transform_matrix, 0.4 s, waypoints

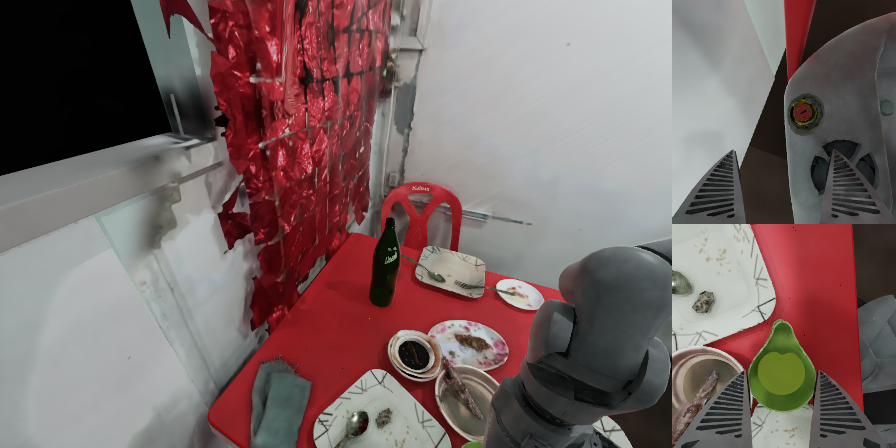R 196 -216 74, 0 0 -100, -83 56 0, 88. L 89 276 -303, 18 5 -98, -7 -100 -6, 119. Base. Camera 46 27 648, 84 0 -54, 0 -100 0
right matrix: -0.558 -0.830 -0.003 0.196 -0.830 0.558 -0.001 -0.216 0.003 0.002 -1.000 0.074; gripper: 0.088
left matrix: 0.981 -0.070 0.183 0.089 -0.081 -0.995 0.050 0.276 0.178 -0.064 -0.982 -0.303; gripper: 0.119
base: 0.000 0.000 0.000

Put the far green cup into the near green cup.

right matrix: -0.562 -0.827 0.001 0.196 -0.827 0.562 0.000 -0.217 -0.001 -0.001 -1.000 0.066; gripper: 0.083
left matrix: 0.981 -0.069 0.179 0.089 -0.079 -0.996 0.051 0.276 0.175 -0.065 -0.982 -0.303
base: 0.000 0.000 -0.001
